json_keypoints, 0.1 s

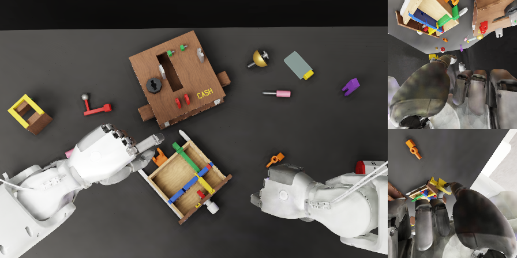R 304 -172 126, 12 -5 -99, -57 -82 -3, 7, tips -44 -84 190, -41 -98 189, -23 -75 100, -5 -78 94, 15 -85 83. L 429 53 176, 27 -67 -69, 59 -45 67, 15, tips -39 85 193, -38 107 192, -17 77 102, 2 78 96, 21 80 84. Camera 260 -6 1026, 23 -3 -97, -11 -99 0
{"right": {"points": [289.4, -165.5, 245.2, 311.3, -160.4, 126.6, 295.9, -182.6, 125.9], "thumb": [-44.0, -83.9, 190.1], "index": [-41.2, -97.8, 189.4], "middle": [-23.3, -75.0, 99.7], "ring": [-4.6, -78.2, 94.3], "little": [15.0, -85.1, 83.4]}, "left": {"points": [397.2, 133.9, 258.6, 439.8, 45.1, 187.8, 418.9, 60.9, 164.2], "thumb": [-39.0, 84.8, 192.5], "index": [-38.1, 106.9, 191.8], "middle": [-16.9, 76.6, 102.1], "ring": [1.9, 78.5, 95.6], "little": [21.4, 80.2, 84.4]}}

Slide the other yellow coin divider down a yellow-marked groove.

{"right": {"points": [290.6, -165.2, 244.3, 310.5, -162.7, 125.5, 299.5, -179.3, 125.0], "thumb": [-44.1, -83.9, 190.2]}, "left": {"points": [397.2, 133.9, 258.6, 440.4, 44.5, 188.5, 418.1, 61.5, 163.3], "thumb": [-38.8, 85.3, 192.3], "index": [-37.9, 106.4, 191.5], "middle": [-16.9, 76.5, 102.2]}}
